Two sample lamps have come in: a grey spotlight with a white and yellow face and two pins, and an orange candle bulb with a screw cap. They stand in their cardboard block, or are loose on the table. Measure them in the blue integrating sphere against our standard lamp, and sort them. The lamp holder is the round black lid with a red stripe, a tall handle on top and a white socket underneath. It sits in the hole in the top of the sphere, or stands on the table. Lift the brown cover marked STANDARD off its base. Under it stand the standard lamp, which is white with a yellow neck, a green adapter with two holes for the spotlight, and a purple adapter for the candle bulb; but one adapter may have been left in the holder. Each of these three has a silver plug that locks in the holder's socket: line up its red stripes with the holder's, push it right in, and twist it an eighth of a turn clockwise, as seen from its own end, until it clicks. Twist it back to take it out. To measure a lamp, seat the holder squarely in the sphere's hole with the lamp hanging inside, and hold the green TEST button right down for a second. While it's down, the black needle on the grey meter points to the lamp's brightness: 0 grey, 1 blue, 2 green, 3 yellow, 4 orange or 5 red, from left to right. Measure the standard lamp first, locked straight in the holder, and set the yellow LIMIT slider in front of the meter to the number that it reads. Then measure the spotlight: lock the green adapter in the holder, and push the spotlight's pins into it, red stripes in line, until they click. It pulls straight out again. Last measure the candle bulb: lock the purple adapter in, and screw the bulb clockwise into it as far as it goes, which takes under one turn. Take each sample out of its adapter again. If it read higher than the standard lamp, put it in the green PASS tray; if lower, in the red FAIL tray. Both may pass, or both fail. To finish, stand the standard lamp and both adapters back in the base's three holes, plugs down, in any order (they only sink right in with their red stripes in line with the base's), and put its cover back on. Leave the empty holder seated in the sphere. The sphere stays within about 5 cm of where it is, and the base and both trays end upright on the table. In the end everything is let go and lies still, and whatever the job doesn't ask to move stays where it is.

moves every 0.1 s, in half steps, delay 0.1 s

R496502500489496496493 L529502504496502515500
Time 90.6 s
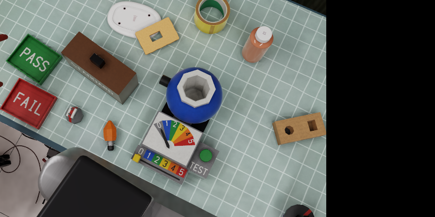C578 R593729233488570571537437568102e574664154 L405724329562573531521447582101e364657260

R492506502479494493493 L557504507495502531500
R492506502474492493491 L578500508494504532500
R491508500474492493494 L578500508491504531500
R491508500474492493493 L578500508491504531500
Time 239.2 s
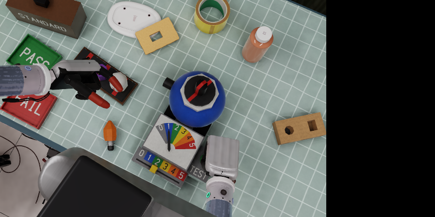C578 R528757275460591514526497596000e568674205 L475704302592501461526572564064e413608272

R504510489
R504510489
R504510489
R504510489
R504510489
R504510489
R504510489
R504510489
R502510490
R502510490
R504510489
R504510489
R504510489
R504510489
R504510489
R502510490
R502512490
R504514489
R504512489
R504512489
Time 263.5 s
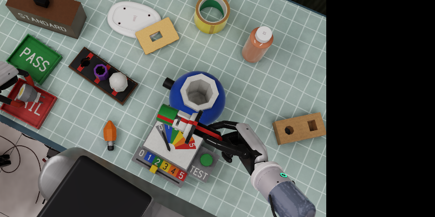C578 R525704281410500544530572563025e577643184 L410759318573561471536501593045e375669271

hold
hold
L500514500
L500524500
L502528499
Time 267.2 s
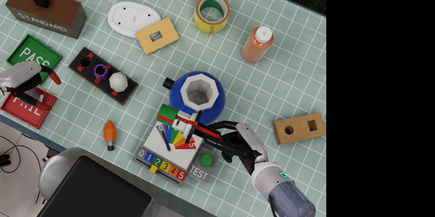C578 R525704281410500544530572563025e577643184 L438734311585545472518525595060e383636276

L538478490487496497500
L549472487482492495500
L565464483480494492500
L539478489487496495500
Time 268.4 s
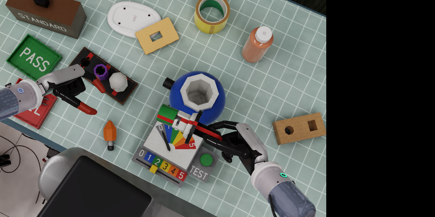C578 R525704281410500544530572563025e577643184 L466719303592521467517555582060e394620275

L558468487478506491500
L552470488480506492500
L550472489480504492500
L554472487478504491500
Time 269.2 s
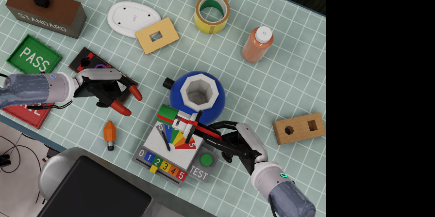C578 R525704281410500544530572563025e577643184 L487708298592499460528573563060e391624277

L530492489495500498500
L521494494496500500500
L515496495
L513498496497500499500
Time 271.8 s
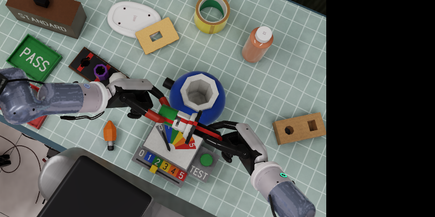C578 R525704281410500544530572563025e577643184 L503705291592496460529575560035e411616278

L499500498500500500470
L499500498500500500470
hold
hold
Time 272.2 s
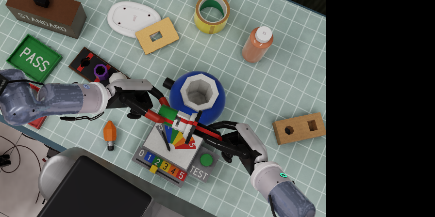C578 R525704281410500544530572563025e577643184 L503705291592496460529575560035e411617279

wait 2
L500500500486500507490
L500502500470500512490
L498500501465502515490
L498500501461500517490
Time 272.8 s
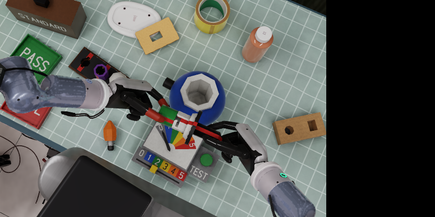C578 R525704281410500544530572563025e577643184 L503705291592497460525583550035e406622281

L500500500461500517490
L499502498461500517490
L499502498461500517490
L499502498464500518490
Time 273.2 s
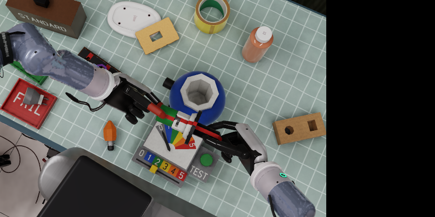C578 R525704281410500544530572563025e577643184 L503705291592497461512597522035e409631286

L499502498464500518490
L499502498461500517490
L496502497469500513490
L493502499478500509490
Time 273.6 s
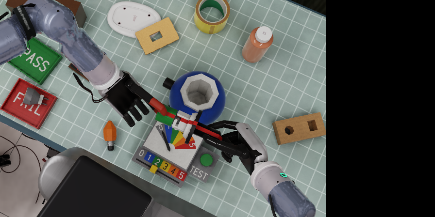C578 R525704281410500544530572563025e577643184 L503705291593498462502600501035e417637288

L489502501489502505490
L486502503
L486500503
L484502504
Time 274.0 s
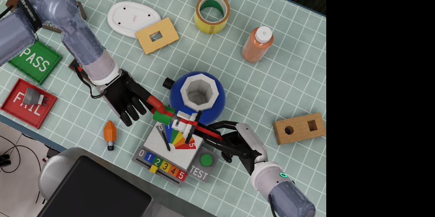C578 R525704281410500544530572563025e577643184 L501705292592498462499600494035e420640289

L485502505
L485500505
L485500505
L484500508
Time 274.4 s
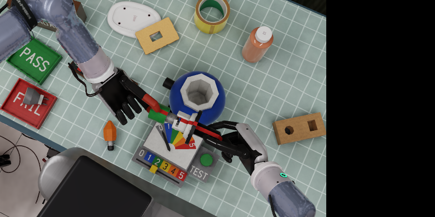C578 R525704281410500544530572563025e577643184 L498705292592498461499600494035e419640289

L487500509
L493500508
L496500504
L497500504
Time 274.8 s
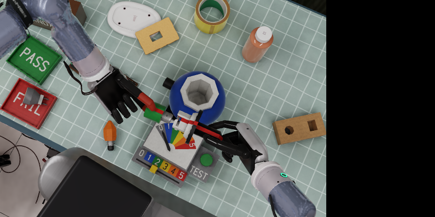C578 R525704281410500544530572563025e577643184 L496705293592498461499600493035e418640289

L499500503
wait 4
L481506516508506494490
L461512528518512487490
L461516535523514484490
L472514529527516482490
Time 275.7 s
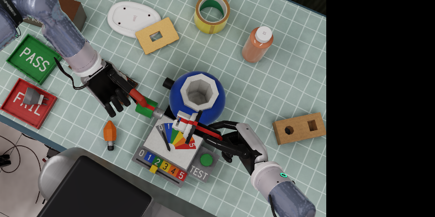C578 R525704281410500544530572563025e577643184 L490708297588496453507600504035e413641289

L479514526526516480490
L478516527526516480490
L478516527526518480490
L478516524527518482490
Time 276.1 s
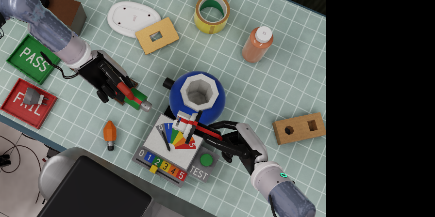C578 R525704281410500544530572563025e577643184 L486710302581495442521596520035e408644289

L478516529525516483490
L478514527526516480490
L478516529526516480490
L478516527525516483490
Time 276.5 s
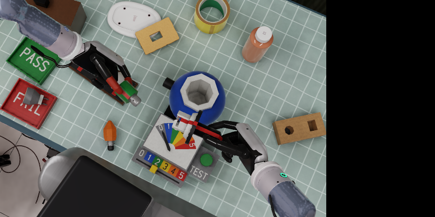C578 R525704281410500544530572563025e577643184 L480713307571497430537586534035e403648288

L478516529527516487490
L477516529530518488490
L477516529530518489490
L477516529529516490490
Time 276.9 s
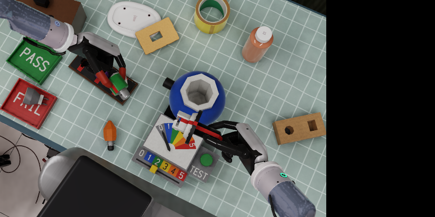C578 R525704281410500544530572563025e577643184 L474718313559509420552572547035e400653288

L477516529530514494490
L477516529531514496490
L476516528533514499490
L476514528534512501490
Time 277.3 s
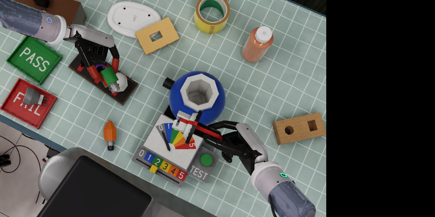C578 R525704281410500544530572563025e577643184 L469721319550527418560558555035e396654286

L475514526536514505490
L476514528537512506490
L478512527536510509490
L478512527534508510490
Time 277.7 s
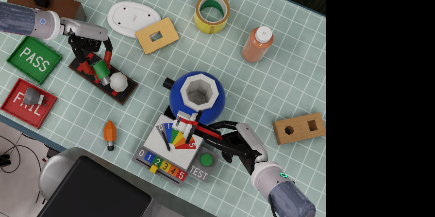C578 R525704281410500544530572563025e577643184 L464725324542547422563547562035e391653284

L478512524535508512490
L476516523536506514490
L476514523537506515490
L476514523535506516490
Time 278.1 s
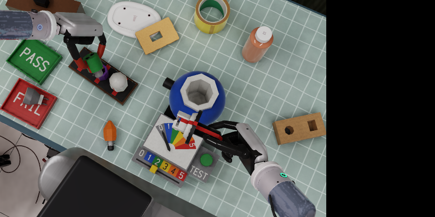C578 R525704281410500544530572563025e577643184 L459728330533568435562536570035e386648282

L478514522535506516490
L477514520537506515490
L478512520538506517490
L480514519535506516490
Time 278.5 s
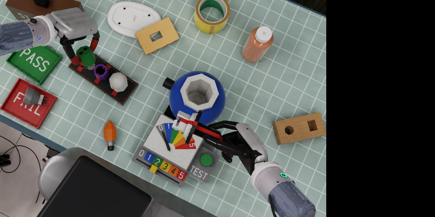C578 R525704281410500544530572563025e577643184 L454731335524585453560525576035e387639280

L483506515524508513490
L476506519524504513490
L478510522532504515490
L478518520534502514490
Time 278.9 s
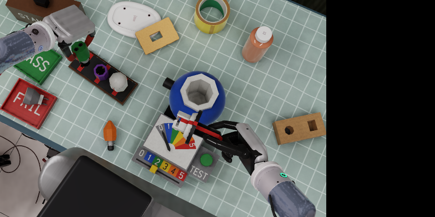C578 R525704281410500544530572563025e577643184 L449733340510596475562513577035e403628283

L479526517531502514490
L486550512523502511490
L494566505516500505490
L495568503511500504490
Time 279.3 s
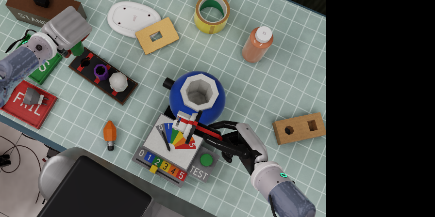C578 R525704281410500544530572563025e577643184 L446741343502600494563504578035e412634287

L498556501
L502546499
L502538499
L502530499
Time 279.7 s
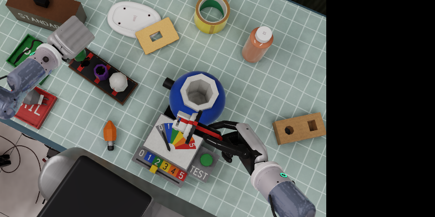C578 R525704281410500544530572563025e577643184 L445750343501600496562502578035e413643290

L502524499
L502520499
L502516499
L504514498
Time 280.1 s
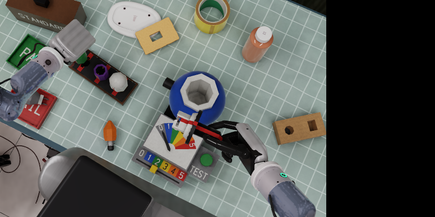C578 R525704281410500544530572563025e577643184 L445755344501600496562502578035e414648290

L504514498
L502516499
L502512499
L504506498
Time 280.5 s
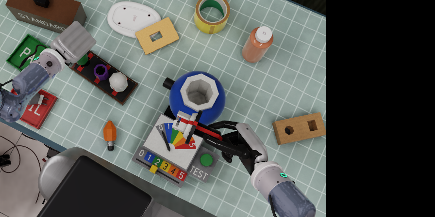C578 R525704281410500544530572563025e577643184 L445758343501600496562502578035e414651290

hold
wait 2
L505504502
L508510503501498497490
L507510501
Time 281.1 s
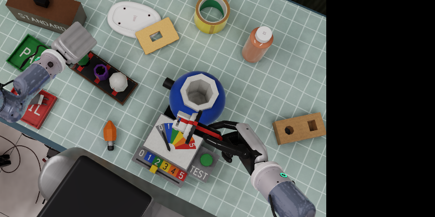C578 R525704281410500544530572563025e577643184 L446759344502600496562502578035e414652290

L504512500
L503512501
L502512499
L502514499
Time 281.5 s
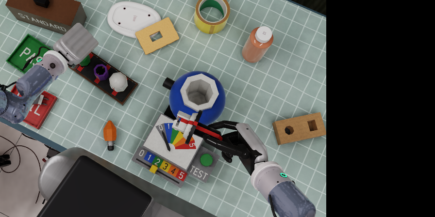C578 R525704281410500544530572563025e577643184 L446761344502600496562502579035e415654290

L503514501
L504512498
L504512498
L502514499
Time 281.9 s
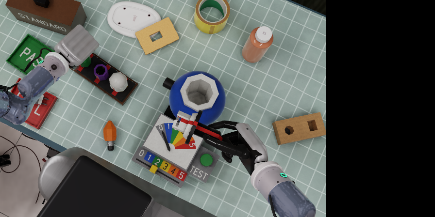C578 R525704281410500544530572563025e577643184 L446763344502600496562501579035e415657290

L502514499
L502508499
hold
hold
